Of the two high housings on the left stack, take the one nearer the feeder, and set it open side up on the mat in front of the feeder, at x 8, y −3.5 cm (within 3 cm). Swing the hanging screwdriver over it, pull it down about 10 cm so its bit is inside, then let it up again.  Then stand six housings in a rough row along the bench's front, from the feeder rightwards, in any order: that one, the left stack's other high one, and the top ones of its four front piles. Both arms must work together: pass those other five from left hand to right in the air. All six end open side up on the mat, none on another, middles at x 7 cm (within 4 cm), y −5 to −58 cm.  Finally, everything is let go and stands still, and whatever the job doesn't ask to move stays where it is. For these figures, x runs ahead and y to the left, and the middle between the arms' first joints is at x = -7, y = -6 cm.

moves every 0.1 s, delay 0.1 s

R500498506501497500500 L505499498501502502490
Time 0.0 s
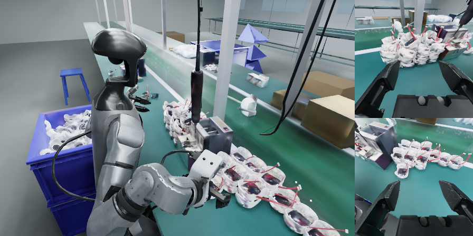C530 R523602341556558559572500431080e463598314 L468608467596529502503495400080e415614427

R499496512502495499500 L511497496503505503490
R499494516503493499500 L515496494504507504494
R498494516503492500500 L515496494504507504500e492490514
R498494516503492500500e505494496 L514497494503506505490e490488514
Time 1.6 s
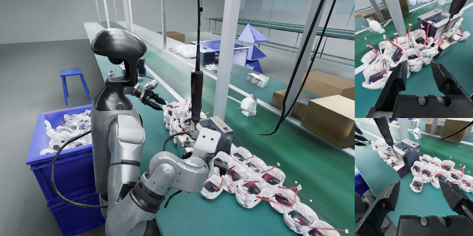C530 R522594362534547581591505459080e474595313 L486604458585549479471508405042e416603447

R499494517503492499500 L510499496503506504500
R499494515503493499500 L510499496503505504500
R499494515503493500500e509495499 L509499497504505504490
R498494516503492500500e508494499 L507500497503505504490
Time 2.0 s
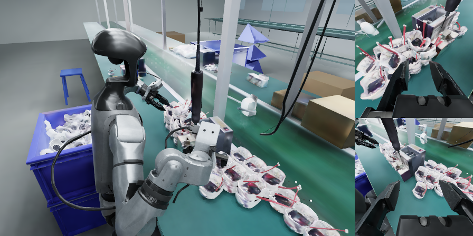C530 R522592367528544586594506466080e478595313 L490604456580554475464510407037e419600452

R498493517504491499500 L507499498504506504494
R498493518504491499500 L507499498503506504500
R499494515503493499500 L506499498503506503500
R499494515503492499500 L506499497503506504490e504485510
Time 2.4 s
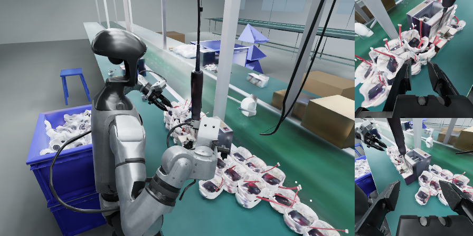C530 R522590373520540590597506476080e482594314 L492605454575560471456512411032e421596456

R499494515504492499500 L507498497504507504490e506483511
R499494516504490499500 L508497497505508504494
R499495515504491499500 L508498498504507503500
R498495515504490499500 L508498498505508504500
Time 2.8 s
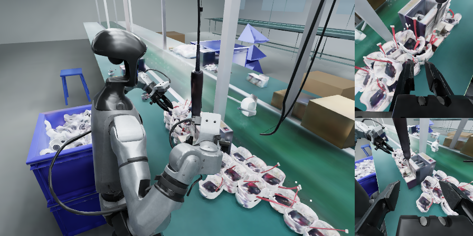C530 R521588379509535593599506488080e487594316 L494605452566567466445513418022e424590460

R499495516505490498500 L508499496505509505500
R499495517505489498500 L509499496505509505500
R499496512504492499500 L507499498503506504500
R499497512502494499500 L505499499503504503500
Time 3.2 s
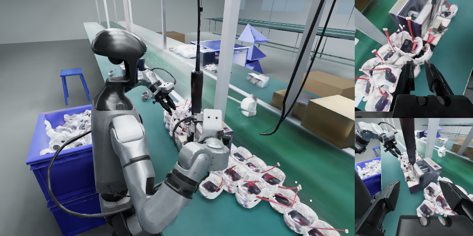C530 R521587383499530595600506499080e491595318 L496606450558573463435513425022e428585463

R499497514502495499500 L505498499503504502500
R499496517503494498500 L506497499504505502500
R499496517503495499500 L506497499503505502500
R499496517502495499500 L506498499503505502500
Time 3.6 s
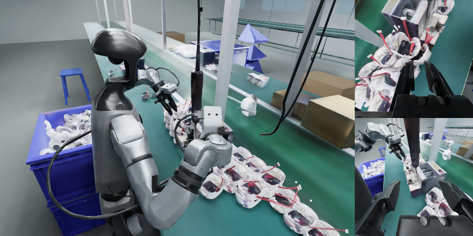C530 R520587388494528596600506505080e494595320 L497606448552576462430513430022e430582464

R499497515502496499500 L505498500503504502500
R499499515502496499500 L505497501503503501500
R500499515502496499500 L505497501503503501500
R500497516502496498500 L505497500503503501500
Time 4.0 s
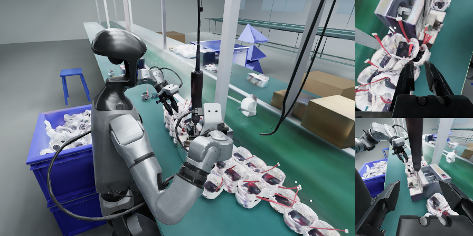C530 R520587393489526596599506510080e497596323 L498607447547579461426512434022e433579465

R500498514502497498500 L504497501503503501500
R499498513502497498500 L504497501502503501500
R499497512502497498500 L504496502502502501500
R499497512502497498500 L504496502503502500500
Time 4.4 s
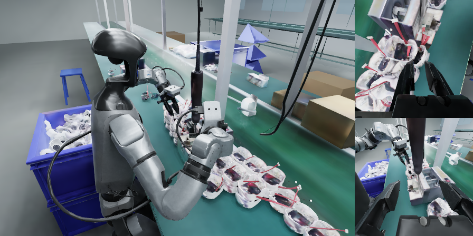C530 R520587398485525596599505514080e499596326 L499607445543581459422510439022e435578466

R500497510502497498500 L504496504503501500500
R500497509502498498500 L505496504503501500500
R500496508502498498500 L505495504
R499496508502498498500 L504496504502500499500
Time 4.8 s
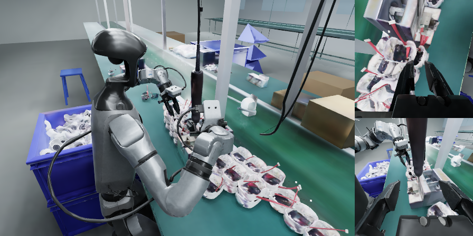C530 R520588401483524596599505516080e501597328 L499608445539583460419510442022e437577466

R500496508502498498500 L504495504502500499500
R500496507502498498500 L506494504502500498500
R500496507502498498500 L506494504502500498500
R499496506502498498500 L505495503502500498500
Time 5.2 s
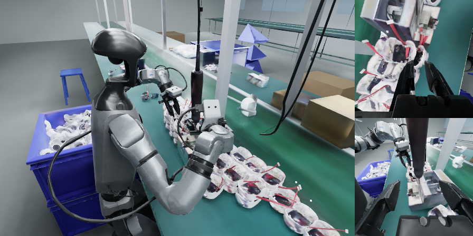C530 R520588403482523596598505518080e502597330 L499608444537584460418509443022e438577466

R499496506502498498500 L505494503502500498500
R499496506502497497500 L505494503502500498500
R499495507502497497500 L505494503502501498500
R499495507502497498500 L505494503
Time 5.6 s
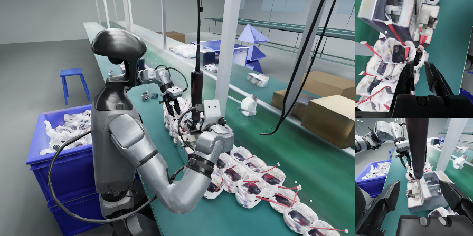C530 R520588405480522595598504520080e502598331 L499609444535585460417508445022e439577466

R499495507502498498500 L506494504502500498500
R499496506502498498500 L506493503
R498496506502498498500 L504496503502500499500
R499495504502498498500 L502498501
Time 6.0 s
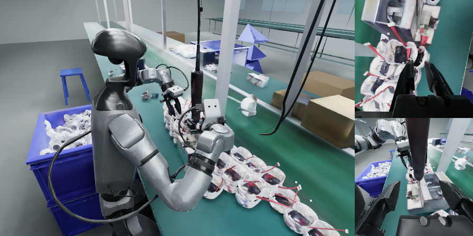C530 R520589406479522595598504521080e503598332 L500608445536585461417510445022e440577467

R499494503501499498500 L502498501
R499494502501499497500 L502498501
R499494501 L501498501
R499494501501499497500 L501498501
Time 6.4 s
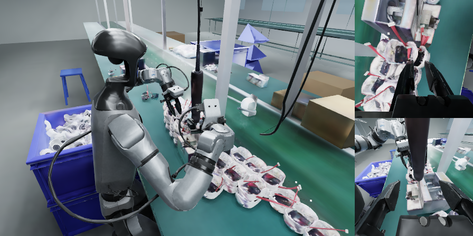C530 R520589407478522595598504521080e503598333 L501607445536585462417510446022e441577467

R499494501
R499495501
R500497500
R500498500
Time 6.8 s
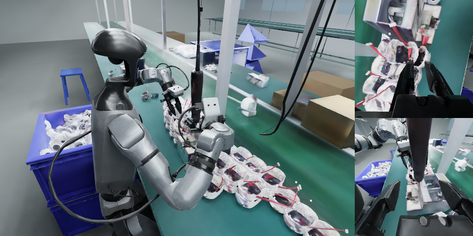C530 R519588407478522595598502522080e504598333 L501607445536585462417511445022e441577467

hold
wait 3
R499501506 L502504498501501497500
R498502512 L505508496501501494500
R497503515 L506509494502502493500
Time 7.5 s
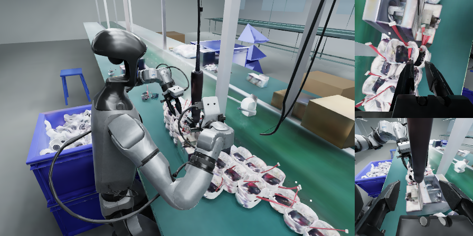C530 R519587409478521595597501523080e504598334 L501609445538585462418512445022e440578466

R497505516 L507507492502502491500
R497506516 L507508493502502491500
R496506517 L508509493502502490500
R497506514 L508506495503502491500
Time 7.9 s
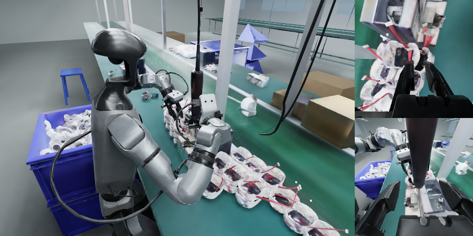C530 R518588414478521595597500523080e506599338 L503613443545581463418520446022e439581466

R497506514 L507506495502502494500
R497507515 L506507495501501497500
R496507516 L505511495
R498505511 L503508497
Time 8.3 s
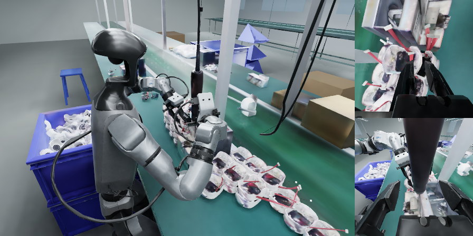C530 R517589420478521595597501523080e507600342 L506616441548579463419526448022e439584466

R498505510 L503508498
R497505512 L503508498
R497505509500499502460 L502507498
R498504505500500501460 L500504499
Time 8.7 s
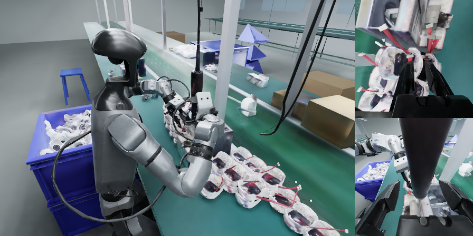C530 R516590423478521595597501523065e507600344 L507618441548580463418526448022e440585465

R499502502500500501460
R498502501499500501474
R498502501499499501485
R498502501499499501485
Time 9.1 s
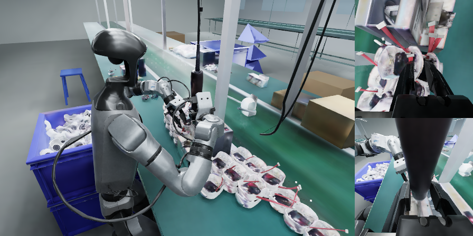C530 R516590423478521595598501522035e507600345 L507618441549580464419526448022e440586465

R499502500500499501485
L500501499500501500478
L500500499500501500478
L500500499500501500492
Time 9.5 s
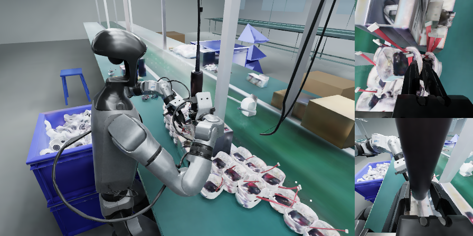C530 R516590423477521595597502523035e507601345 L507618441548580464419526448005e440586465

hold
hold
hold
hold
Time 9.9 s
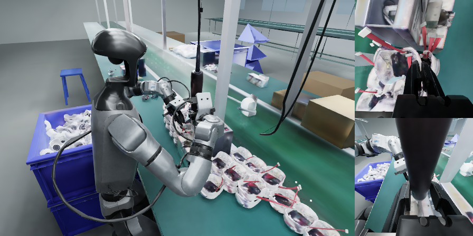C530 R516590423477521595597502523035e507601345 L507619441548580463418525448005e440586465

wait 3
L500494500
L500488501
L500487501
L499485501
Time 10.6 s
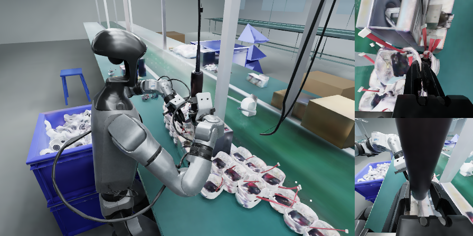C530 R516590423477520595597502523035e507601345 L507616441548580464418526448005e441585466

L499484500
L499482501
L499482501
L495484499
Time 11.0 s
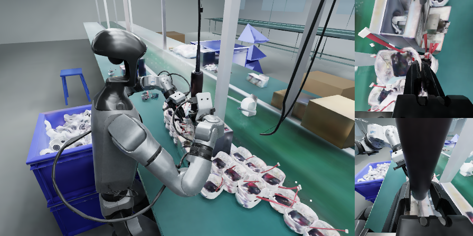C530 R516590423477520595597502523035e507601345 L507610441548580463418526449005e441582466

L492486496
L489487494
L489487494
L489487494500501500496
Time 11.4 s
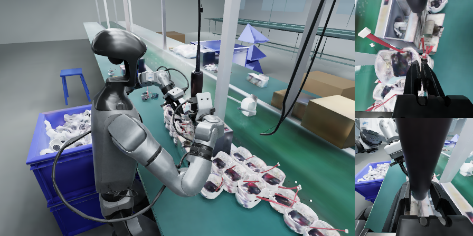C530 R516590423477520595597502523035e507601345 L504606440548580463418526449005e441580466

L489487494
L493491496
L491494495497506502496
L488497493495513503496
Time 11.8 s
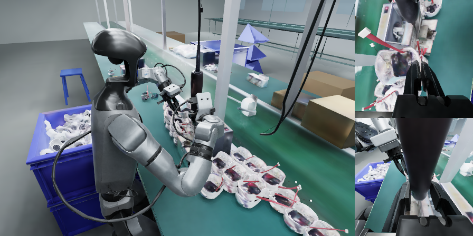C530 R516590423477520595597502523035e507601345 L501602437546580461416525451005e439578466

L491497494496512502496
L492496495497510500496
L490497494497510501496
L488498492496511502496
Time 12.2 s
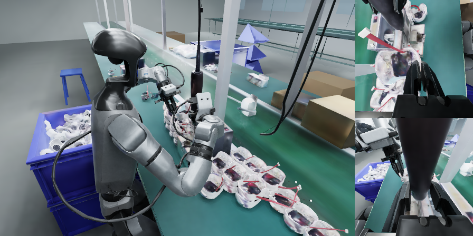C530 R516590423477520595597502523035e507601345 L496602434536578450409519464005e437579466

L488497491496512502496
L487500490496511502496
L486501490496511502496
L489500492496509501496e493494499
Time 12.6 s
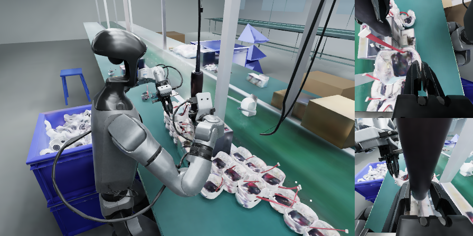C530 R516590423477520595597502523035e507601345 L492602431527577443404516476005e436579466

L489500490496510501496e495492499
L489501489495510502496
L488503487494512503496
L490503491496509503496
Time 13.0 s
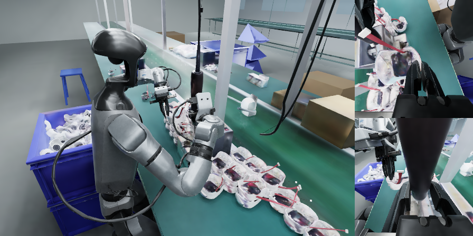C530 R516590423477520595597502523035e507601345 L488602428518575436402514488005e435578466

L491504491497507502496e498494500
L491506490498506502496e496492500
L489507487497507502496
L489507486496507502496
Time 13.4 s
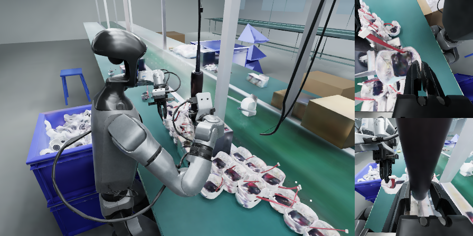C530 R516590423477520595597502523035e507601345 L486604425512574434401512495005e434578466

L489507486497507502496
L491509486498506502496
L493511487498505501496e501499500
L494512487499504501496e501499500
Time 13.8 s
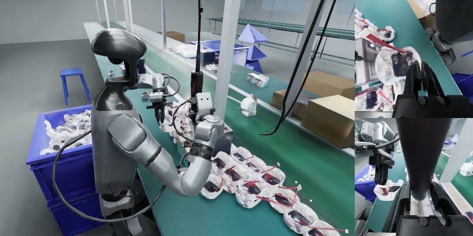C530 R516590423477520595597502523035e507601345 L483607421507572431401511502005e435579466

L493512487499505501496
L493512486499505501496
L493513487499504502496
L494513488499504502496
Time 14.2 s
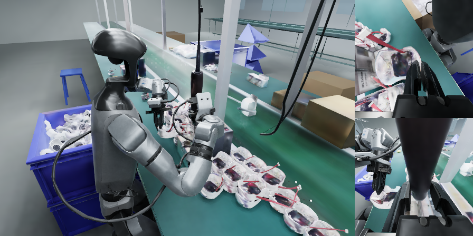C530 R516590423477520595597502523035e507601345 L481611416502572431401511508005e436581466

L494514489499503502496
L495515490499503501496
L495516490
L495516490499502502496
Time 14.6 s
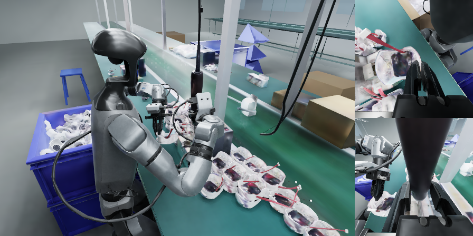C530 R516590423477520595597502523035e507601345 L480615414500572430401511511005e437584465

L495516490499502502496
L495516490500502502496
L495515490500502501496
L495516491
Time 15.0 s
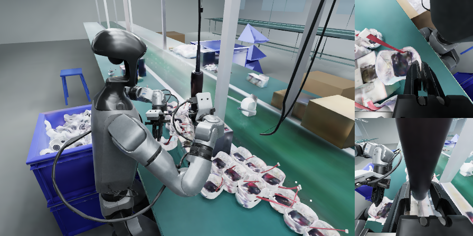C530 R516590423477520595597502523035e507601345 L479621411498572430401510513005e438588465

L496516493
L496517493
L497518494
L497518494
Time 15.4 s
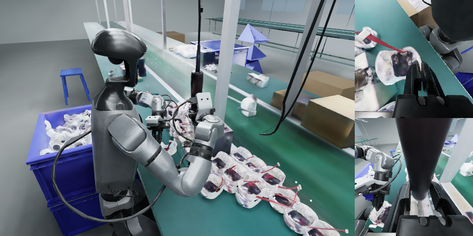C530 R516590423477520595597502523035e507601345 L479626409498572430401510513005e438591464

L497517494
L497516494
L496517494
L496517494
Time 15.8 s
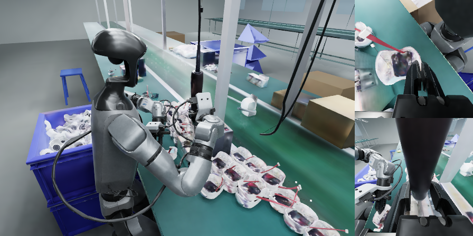C530 R516590423477520595597502523035e507601345 L479632408498572431401510513005e439594462

L496514495
L496511496
L496510496
L496506496
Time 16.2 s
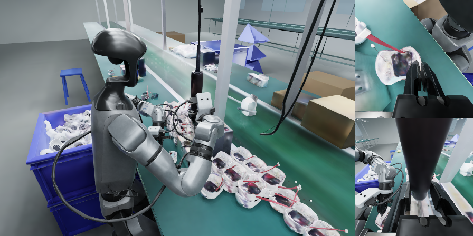C530 R516590423477520595597502523035e507601345 L479637407498572431401510513005e439596461

L496503496
L495500496498501501528
L496500496498501501528
L496500496498501502520
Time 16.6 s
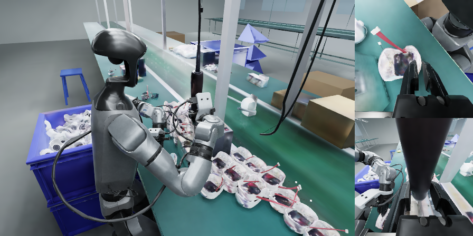C530 R516590423477520595597502523035e507601345 L479637407498572431401510513028e439597461

L496500496
L496500497
L497499498
L498499498
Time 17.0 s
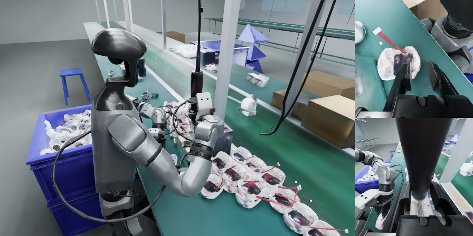C530 R516590423477520595597502523035e507601345 L478637406497571430401509514031e438597461

hold
hold
L500494501
L500488503
L502484506
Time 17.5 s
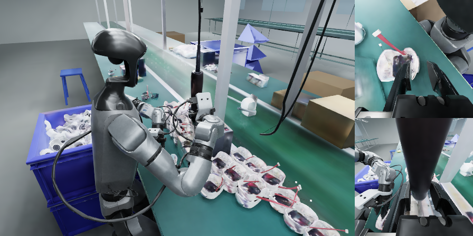C530 R516590423477520595597502523035e507601345 L478636406496571430401508514031e438596461

L502483506
L503484508
L503485510
L503486512
